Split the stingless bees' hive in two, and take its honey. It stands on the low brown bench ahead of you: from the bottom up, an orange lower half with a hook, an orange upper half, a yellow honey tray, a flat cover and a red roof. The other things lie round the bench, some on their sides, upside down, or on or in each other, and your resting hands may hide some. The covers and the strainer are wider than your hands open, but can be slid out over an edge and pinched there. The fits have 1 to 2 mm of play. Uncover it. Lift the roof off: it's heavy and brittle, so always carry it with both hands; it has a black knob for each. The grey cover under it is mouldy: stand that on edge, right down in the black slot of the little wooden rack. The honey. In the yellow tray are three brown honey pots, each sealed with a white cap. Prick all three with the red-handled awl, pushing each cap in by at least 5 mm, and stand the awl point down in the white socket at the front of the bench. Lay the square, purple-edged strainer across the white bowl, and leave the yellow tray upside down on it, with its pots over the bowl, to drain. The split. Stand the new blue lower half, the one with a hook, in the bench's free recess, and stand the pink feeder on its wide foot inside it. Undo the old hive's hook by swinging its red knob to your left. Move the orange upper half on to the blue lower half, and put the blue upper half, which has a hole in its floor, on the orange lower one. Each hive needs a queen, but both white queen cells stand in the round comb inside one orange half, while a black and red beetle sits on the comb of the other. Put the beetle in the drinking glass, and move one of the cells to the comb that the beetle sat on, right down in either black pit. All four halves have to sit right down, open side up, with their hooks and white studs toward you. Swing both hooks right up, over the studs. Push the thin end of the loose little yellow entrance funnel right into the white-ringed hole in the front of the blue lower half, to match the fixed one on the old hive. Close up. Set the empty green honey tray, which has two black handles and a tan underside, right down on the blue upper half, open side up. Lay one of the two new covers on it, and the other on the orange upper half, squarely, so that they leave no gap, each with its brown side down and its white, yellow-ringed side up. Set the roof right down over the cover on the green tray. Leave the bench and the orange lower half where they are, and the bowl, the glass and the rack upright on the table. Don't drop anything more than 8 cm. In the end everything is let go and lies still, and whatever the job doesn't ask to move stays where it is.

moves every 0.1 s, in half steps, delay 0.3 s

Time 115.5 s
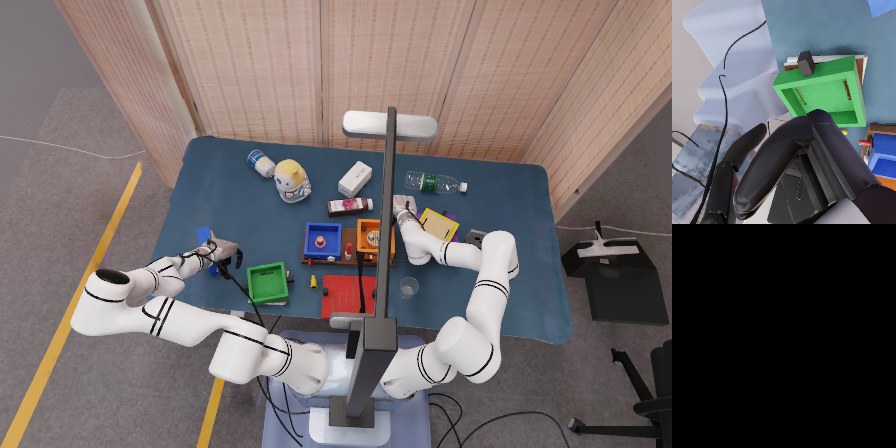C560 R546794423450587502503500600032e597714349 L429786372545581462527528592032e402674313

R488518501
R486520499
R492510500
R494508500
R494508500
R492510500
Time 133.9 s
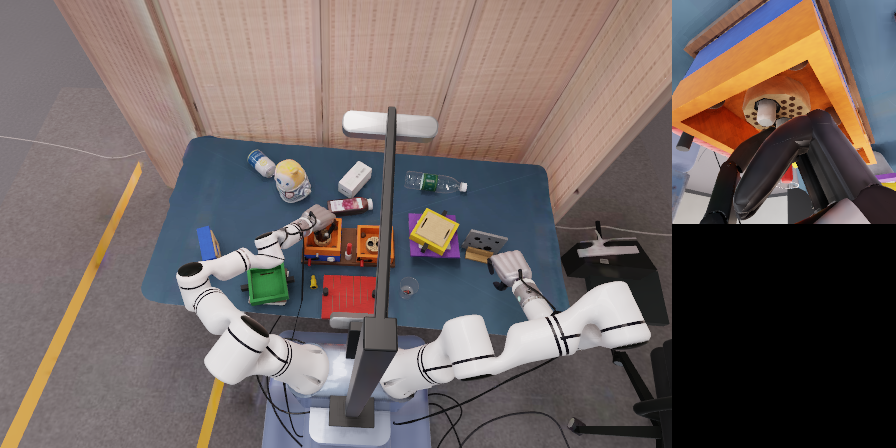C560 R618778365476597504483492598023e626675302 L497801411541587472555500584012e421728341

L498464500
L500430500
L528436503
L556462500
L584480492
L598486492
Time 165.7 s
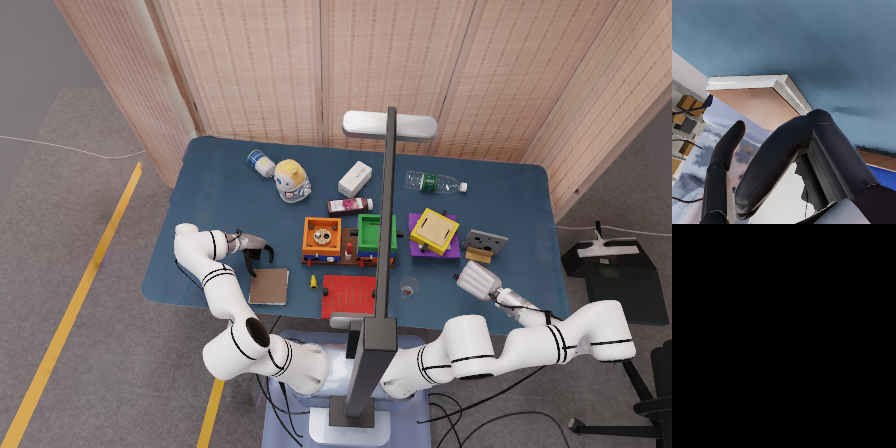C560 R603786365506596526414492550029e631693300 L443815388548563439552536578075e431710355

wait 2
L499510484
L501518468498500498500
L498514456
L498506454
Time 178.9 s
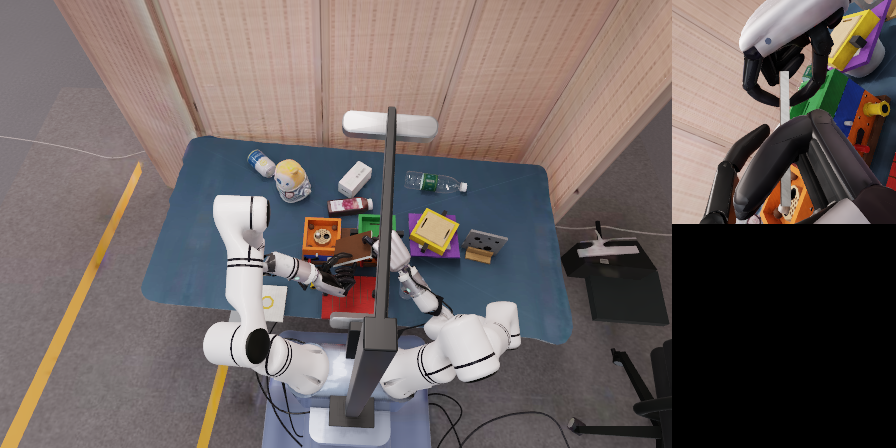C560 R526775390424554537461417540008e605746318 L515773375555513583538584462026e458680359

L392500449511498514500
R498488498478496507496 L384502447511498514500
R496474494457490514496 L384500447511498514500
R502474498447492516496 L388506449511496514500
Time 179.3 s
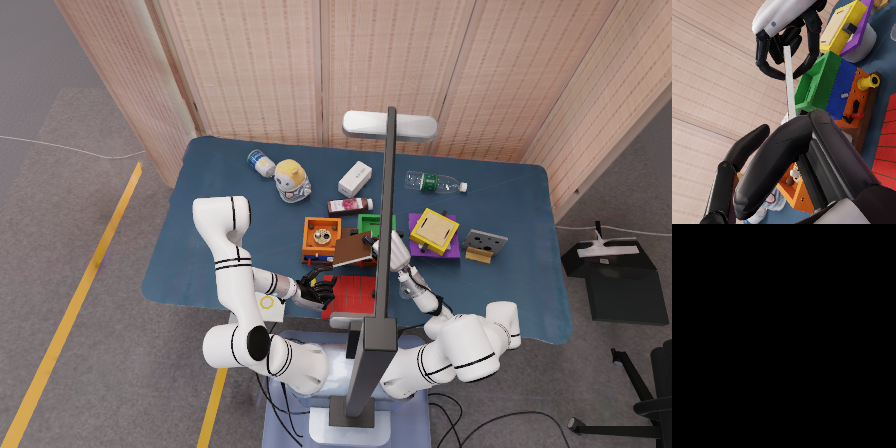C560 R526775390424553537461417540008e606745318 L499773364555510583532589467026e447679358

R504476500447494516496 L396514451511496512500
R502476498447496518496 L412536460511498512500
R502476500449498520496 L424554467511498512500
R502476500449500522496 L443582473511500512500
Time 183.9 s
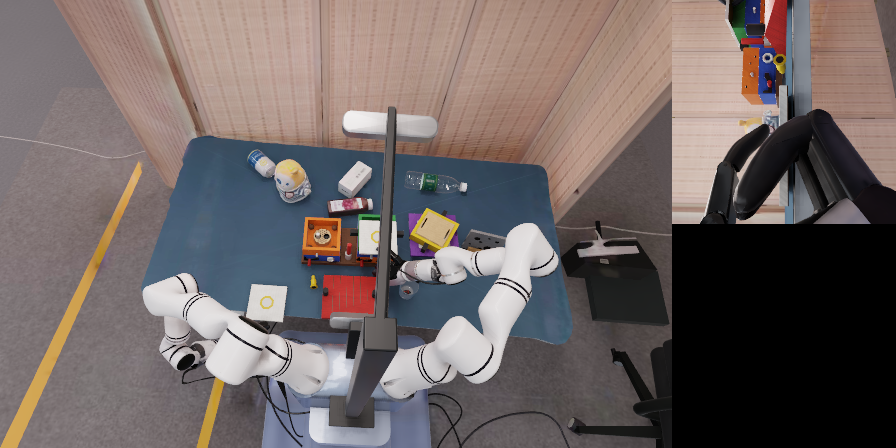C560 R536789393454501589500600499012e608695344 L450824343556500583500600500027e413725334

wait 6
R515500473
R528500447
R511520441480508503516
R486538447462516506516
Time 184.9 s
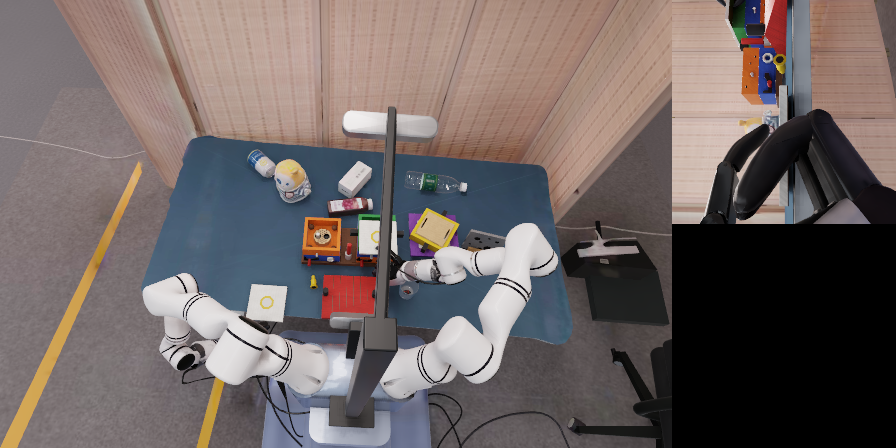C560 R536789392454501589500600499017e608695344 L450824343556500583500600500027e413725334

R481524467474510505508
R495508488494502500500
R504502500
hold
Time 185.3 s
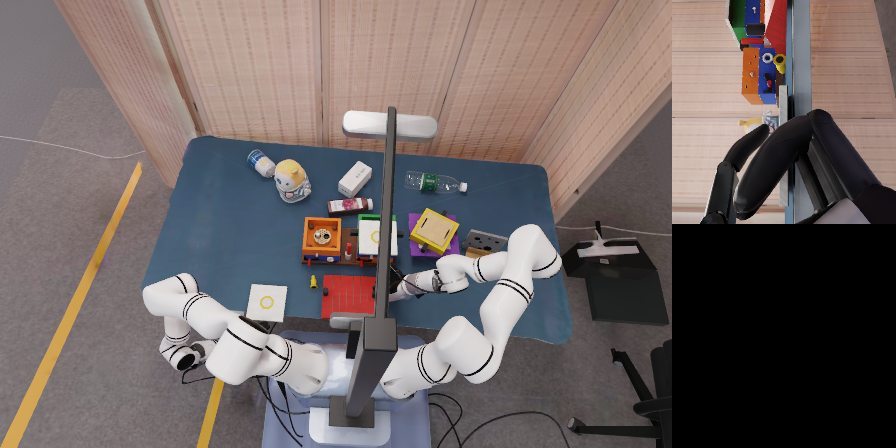C560 R536793381459513590496599484029e609695343 L450824343556500583500600500027e413725334

hold
hold
R503500516
R503498532
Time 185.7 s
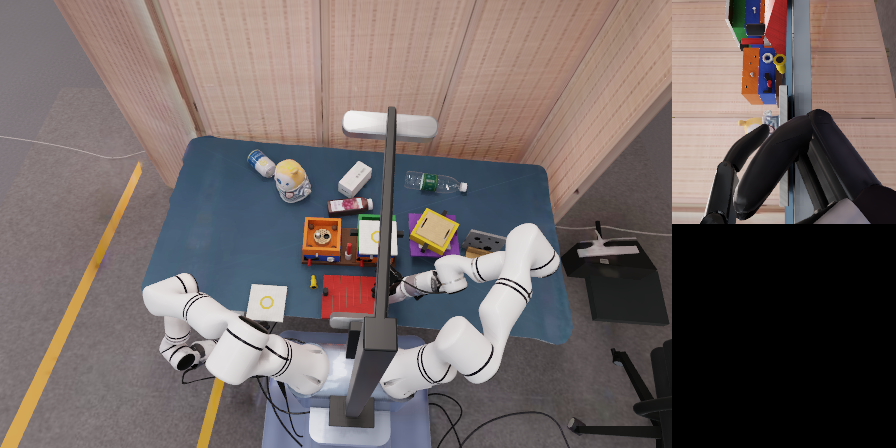C560 R536794380460514591497598483029e608694344 L450824343556500583500600500027e413725334

R504498538
R501498530
R501500524
R503500514
R502500510
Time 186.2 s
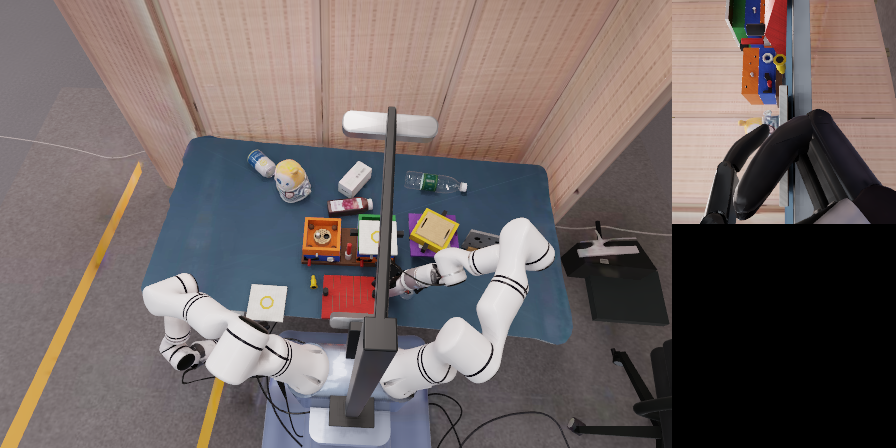C560 R536794385460514590497598483029e604692346 L450824343556500583500600500027e413725334

R501500512
R501500516
R501500512
R503500512
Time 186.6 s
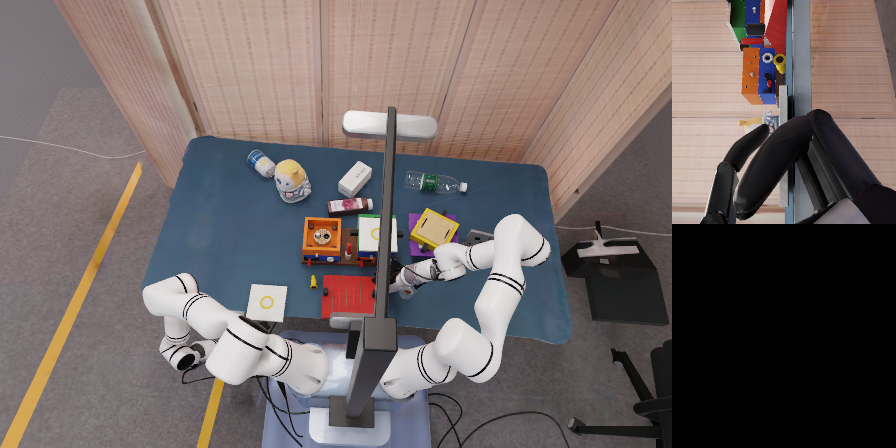C560 R536794388460514590497598483029e601690348 L450824343556500583500600500027e413725334

R503502512
R500502508
R500500502
hold
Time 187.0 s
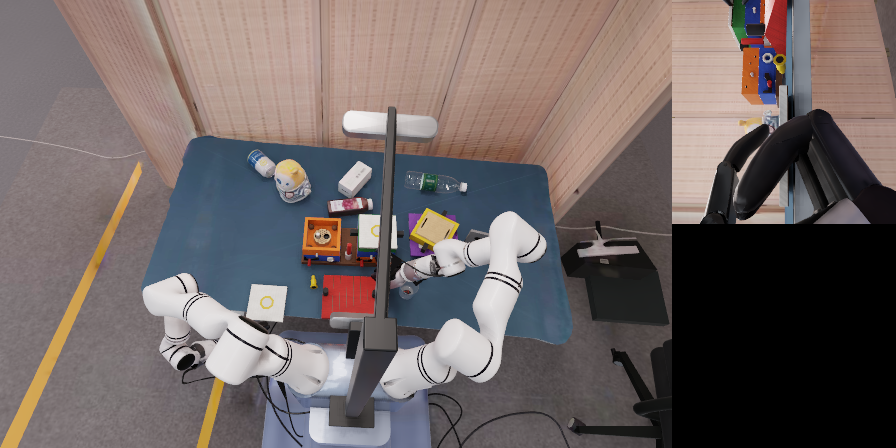C560 R537794391460514590497598483029e599689349 L450824343556500583500600500027e413725334

hold
hold
R502500504
R500500504
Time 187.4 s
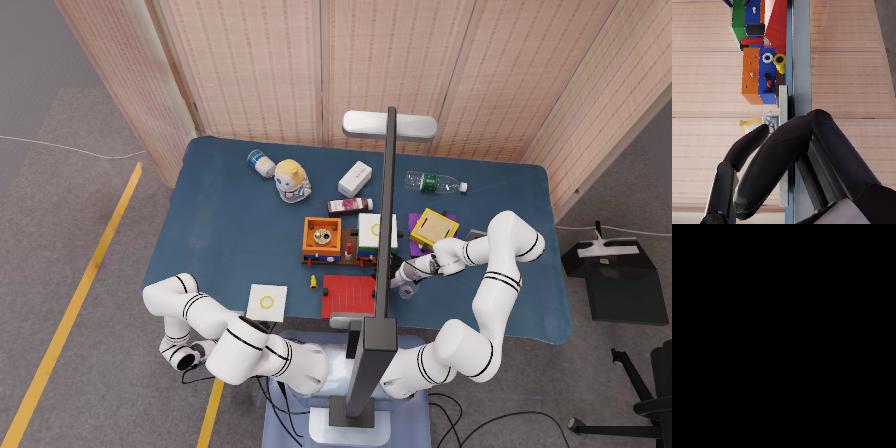C560 R536794392460514590497598483029e599689349 L450824343556500583500600500027e413725334

hold
hold
hold
hold
L508500510
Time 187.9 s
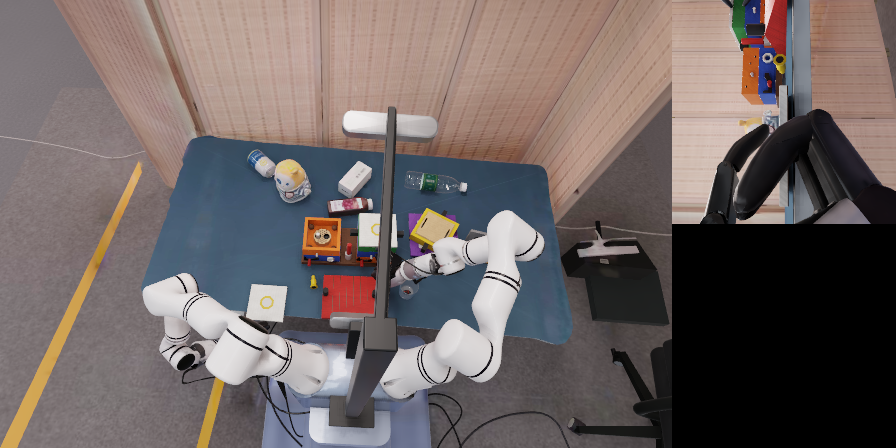C560 R537794392460514591497598483029e598689349 L450824343556500583500600500027e413725335

L515498517
L517498519
L509498512
L506500510
L507500512
L507500514
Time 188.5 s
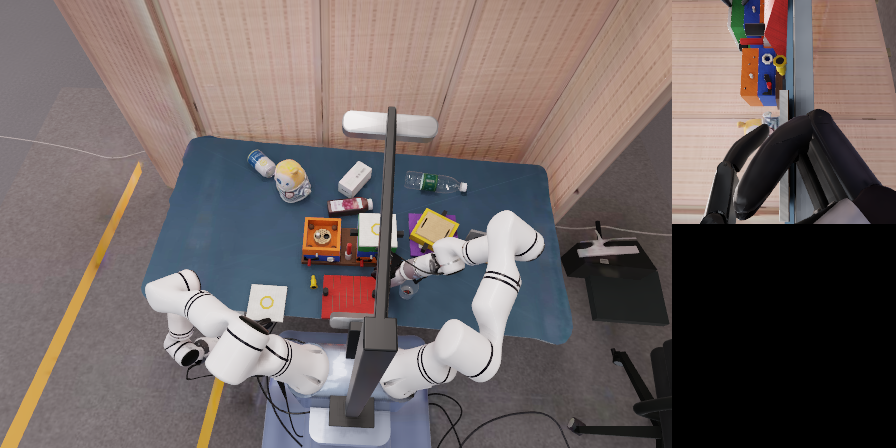C560 R537794392460514591497598483029e598689349 L452824345556500583500600500027e414725336

L509500512
L509500512
L508498510500500498500
L504500506500500498469
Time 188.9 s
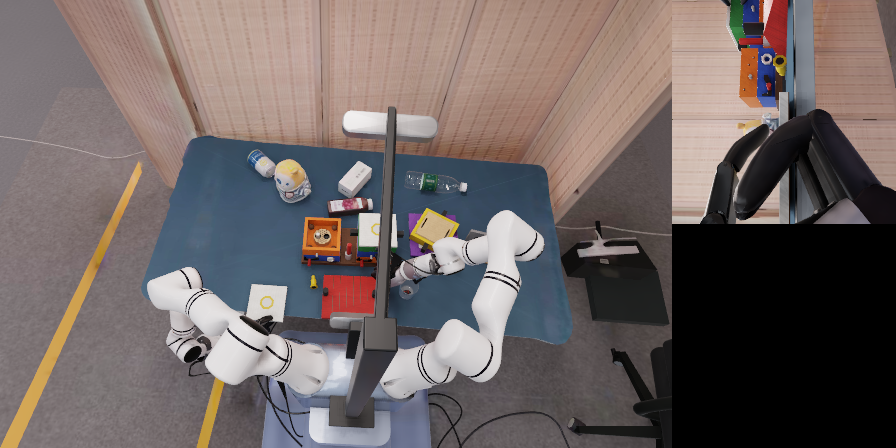C560 R537794392460514591497598483029e598689349 L454824348556500583500600500027e415724338

L502500500500500500469
L500498500502500500494
hold
hold
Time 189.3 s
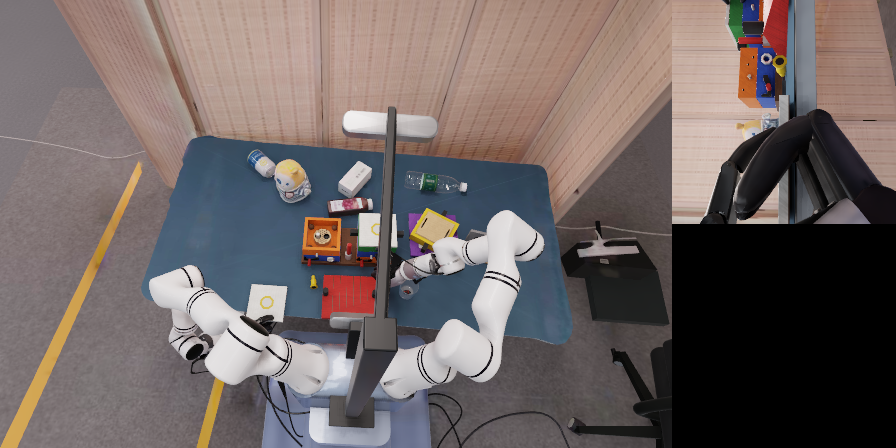C560 R537794392460514591497598483029e598689349 L455824349556500583500600500009e416724339

hold
hold
hold
hold
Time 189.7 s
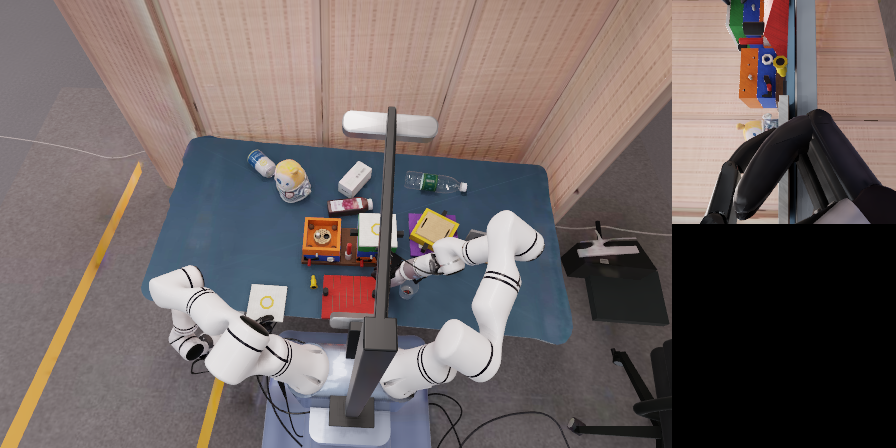C560 R536794392460514591497598483029e598689349 L455823349556500583500600500008e415723339

hold
L500480500
L500460500
L498440504
L498428502
L504416508
L511408514498498500497
L525418531
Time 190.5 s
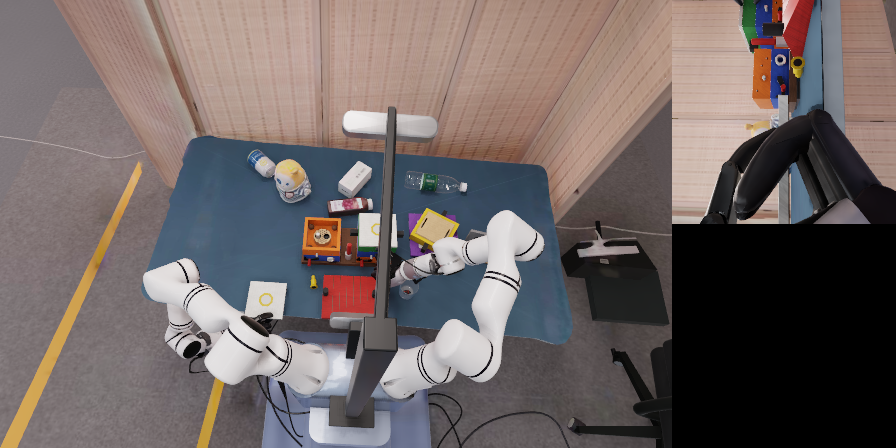C560 R536794392460514591497598483029e598689349 L455814349556499583501600501008e414716341

L538430540
L557448556
L569460569498498502497
L581472576
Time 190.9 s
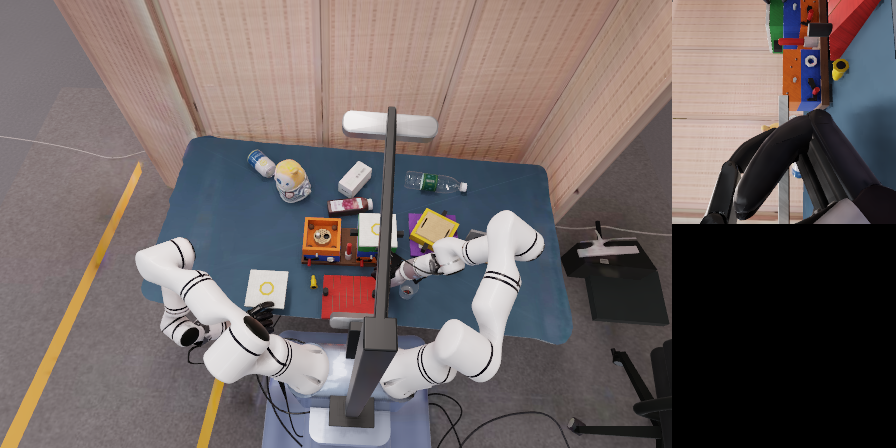C560 R537794392460514591497598483029e598689349 L459798353555500583501600500008e417701346

L588482578e565462531
L590492578e565472527
L590496578
L587500576
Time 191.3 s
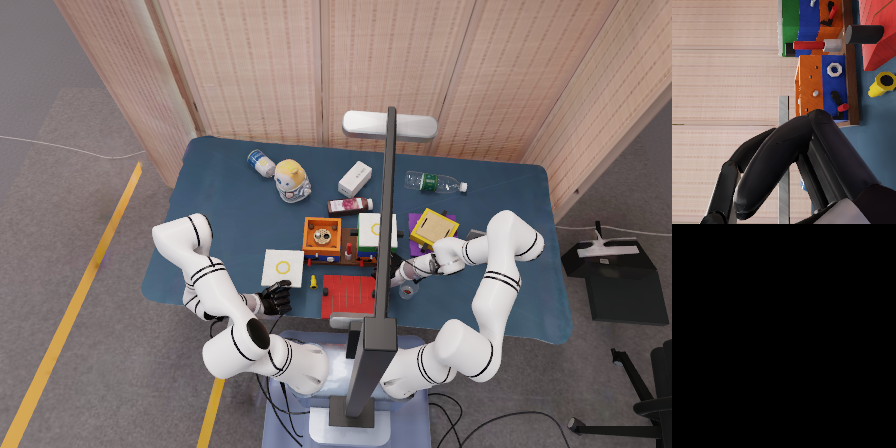C560 R537794392460514591497598483029e598689349 L473791367554501584500600499008e429689354

L589500576500502500497
L575500565
L562498551
L531518525
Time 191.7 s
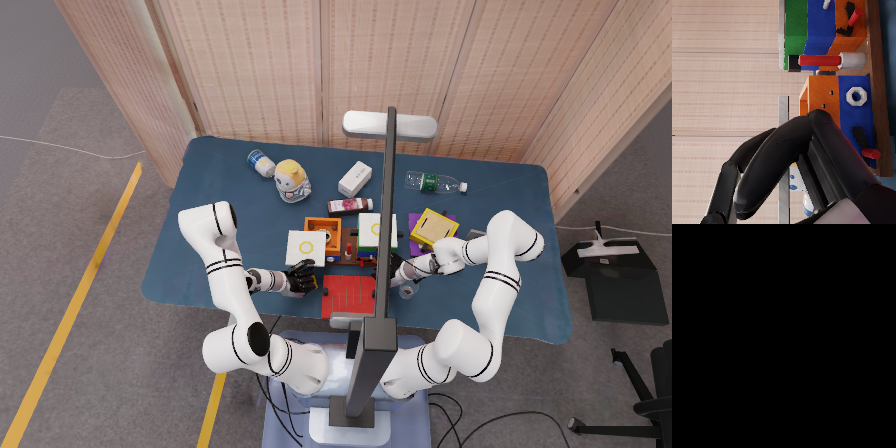C560 R537794392460514591497598483030e598689349 L490790384553501585500600498008e442685358

L512530505
L500526496
L498510498
L496502500
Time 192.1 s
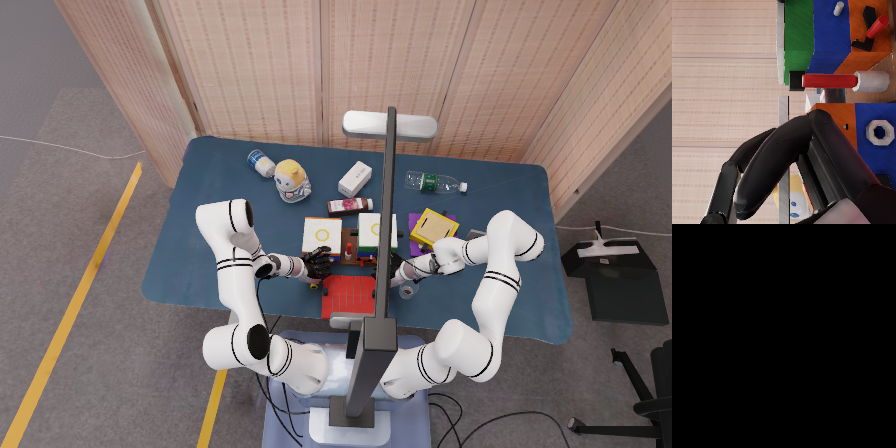C560 R537794392460514591497598483030e598689349 L500791393554500584501600499008e449686360

L496502500
L496502500
L498502500
hold
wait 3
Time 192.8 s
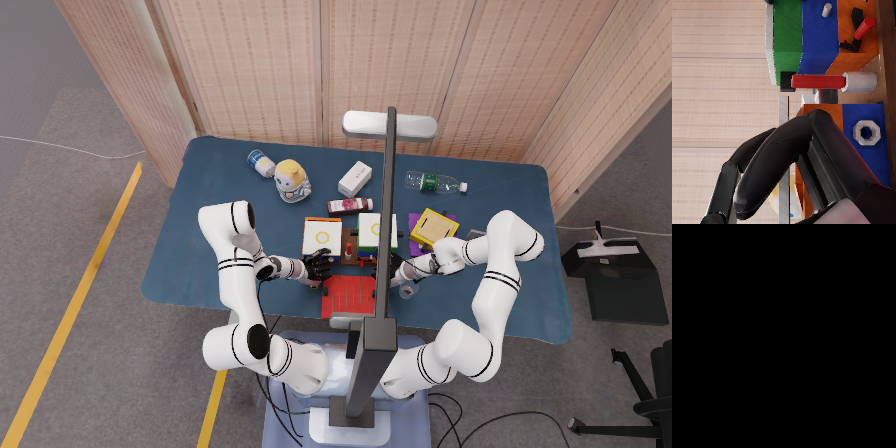C560 R537794392460514591497598483030e598689349 L500793393554501584500600499008e450688361

L500506498
L498512498502500502497
L498512500
L500512500
L502510502
L500510502
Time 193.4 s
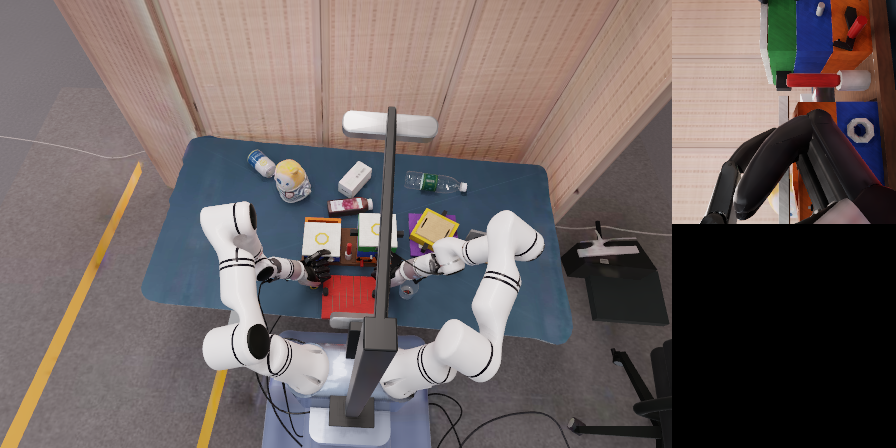C560 R537794392460514591497598483030e598689349 L499795392554501584499600499008e450689361

L498506502500500500531
L498502502500500500531
L500500500500500500517
L500500500500500500505
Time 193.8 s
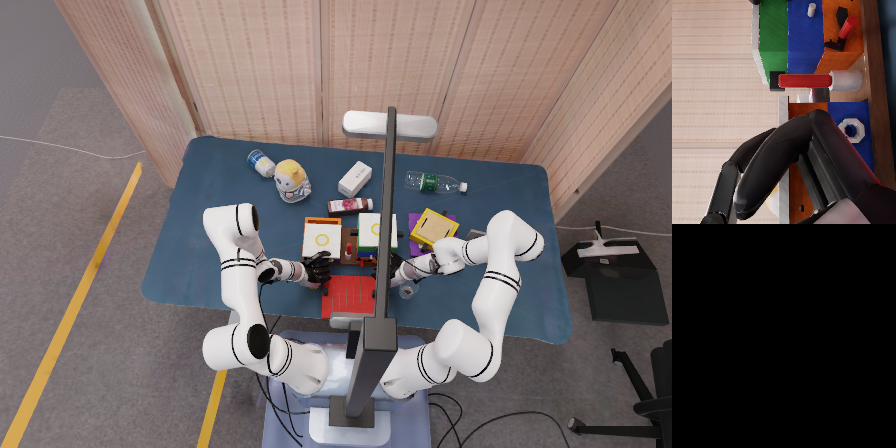C560 R537794392460514591497598483030e598689349 L500797392554501584499600500010e451691361

hold
hold
hold
hold
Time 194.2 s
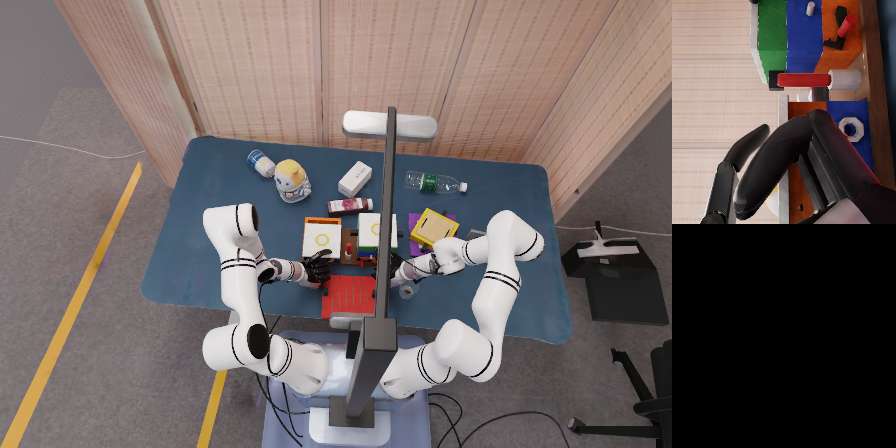C560 R537794392460514591497598483030e598689349 L500797392554501584499600500026e450691361

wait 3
L485500475
L468500449
L464510448476502501506
L482512461462506500506
L484506491478510505505
L488502505496506506500
L496500506
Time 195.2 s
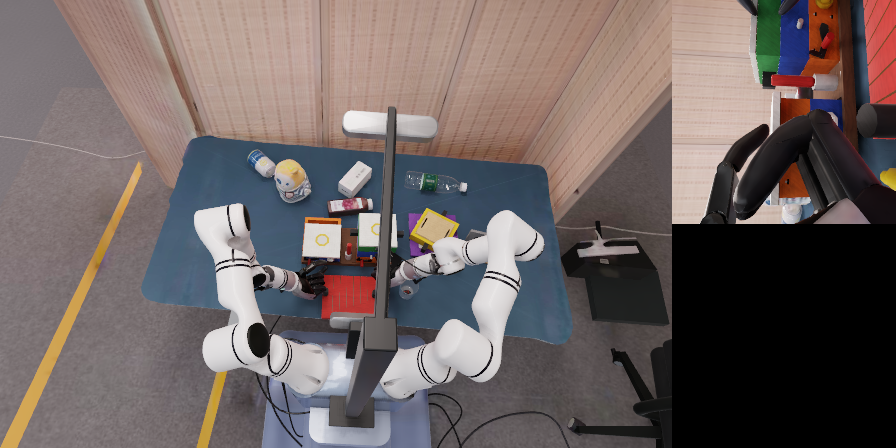C560 R537794392460514591497598483030e598689349 L496799382555511583501599487028e446690360

hold
hold
hold
L503506514
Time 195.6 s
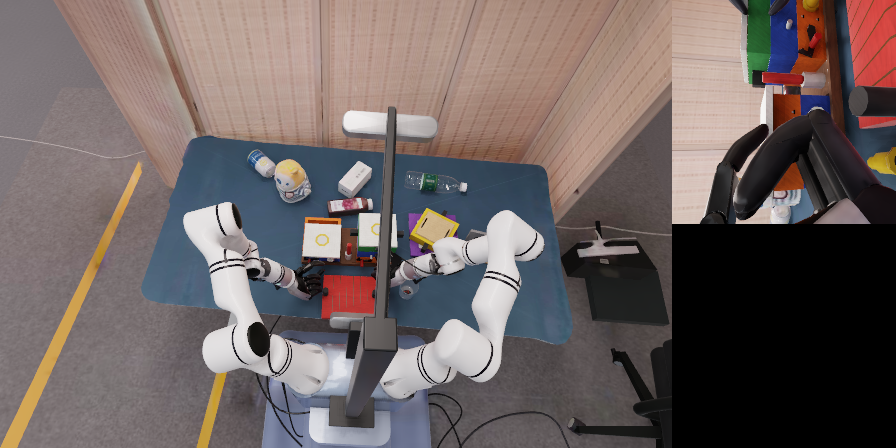C560 R537794392460514591497598483030e598689349 L494800382557517580497598481029e442688359

L503514528
L503510532
L501504526
L501500522
L500500510
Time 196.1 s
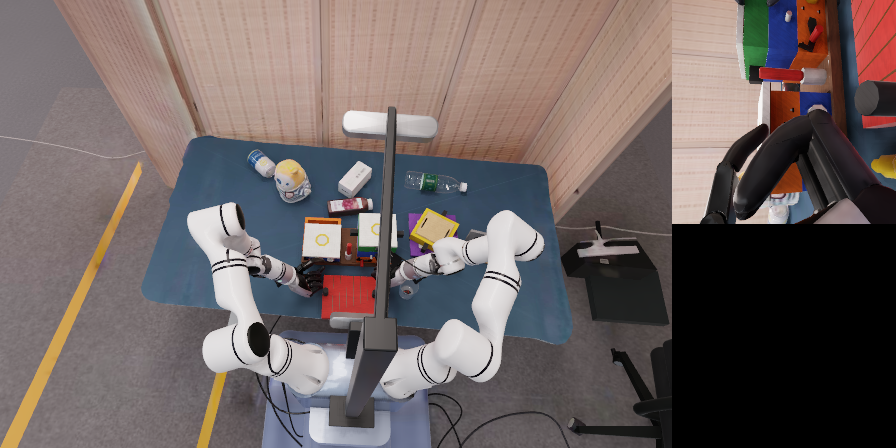C560 R537794392460514591497598483030e598689349 L494801386556517581498598481029e444689360

L500500508
L500502510
L501500514
L501500512
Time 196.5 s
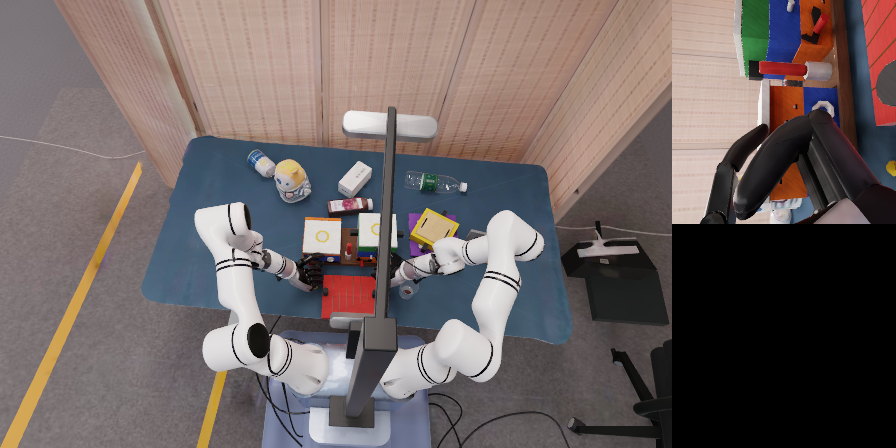C560 R537794392460514591497598483030e598689349 L494801390557517581498598481029e447690361

L501502512
L500502508
hold
hold
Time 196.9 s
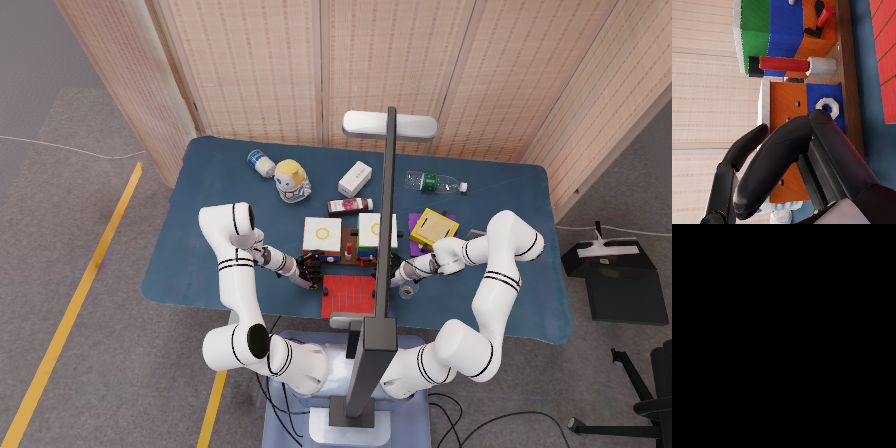C560 R537794392460514591497598483030e598689349 L494801393557517581498598481029e449690361

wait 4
R501500474 L499486480
R500500448 L498472460
R502480458508490494512 L478474447504508498512
R505458484517480487512 L457484442508518498512
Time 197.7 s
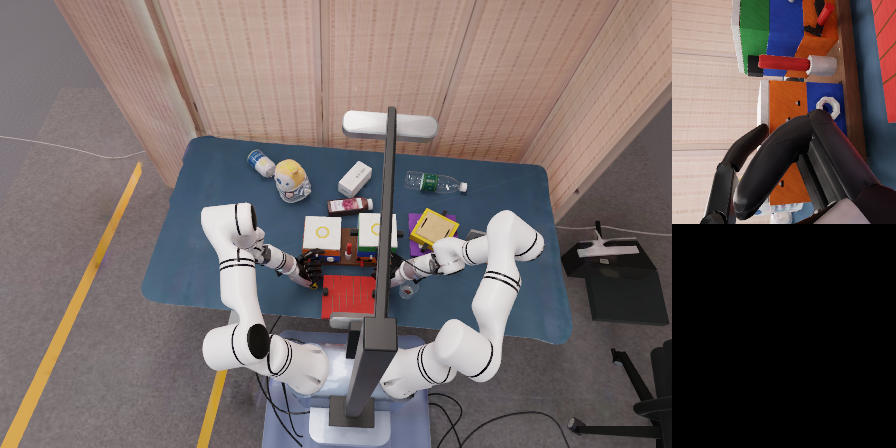C560 R536794391460514591497598483030e599689349 L494801392558517580497598482029e449690361

R508466492531464477507 L439492435522526503507
R505482486539450470500 L441494427534534506500
R506494492523472481500 L456500454518512503500
R506498492525472481500 L479500481518506503500
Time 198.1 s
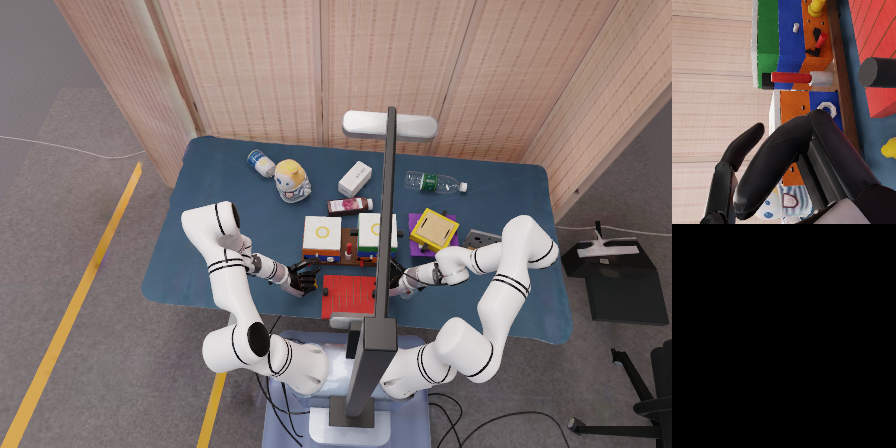C560 R537789384451510586505600492038e605688345 L489797381568511572495599490037e440687358

R502500490519476487500 L496500490524514507500
R506500490525470483500 L485508483531514511500
R503500484537454472500 L489508474547526516500
R507504482541450468500 L485514473551522518500
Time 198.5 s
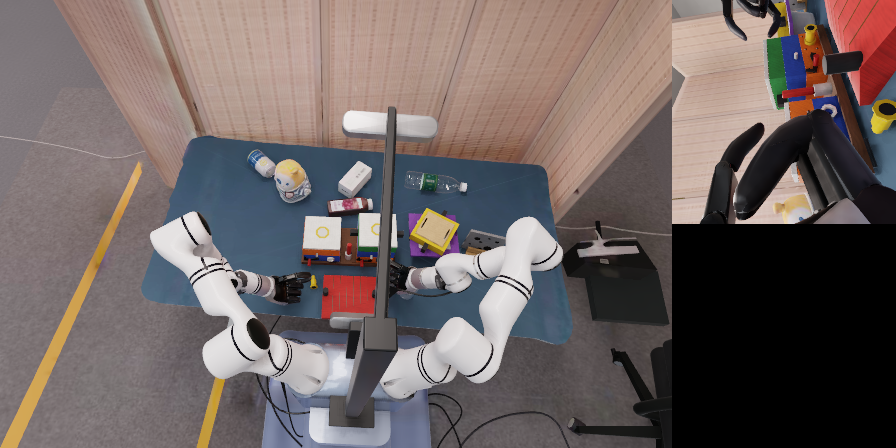C560 R537788381431503572520597515038e606688344 L483797372580501560490599512037e426689353

R507506482543450468500 L489514474551524516500
R505510482543448468500 L489514472551526516500
R505512484543448468500 L493514476553528520500
R505512486543448468500 L495516482553526520500
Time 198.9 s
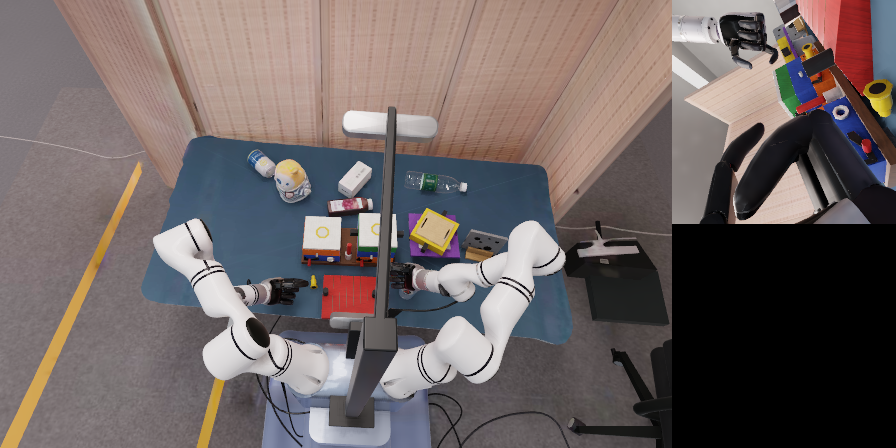C560 R538788378412503547528584547038e608691343 L481798367591494540485586548037e425698352

R505514488543450468500 L504516494553524522500
R504516490543450470500 L510520500555524524500
R502516490541448470500 L520520509553524524500
R504516490541448468500 L525522511553524526500
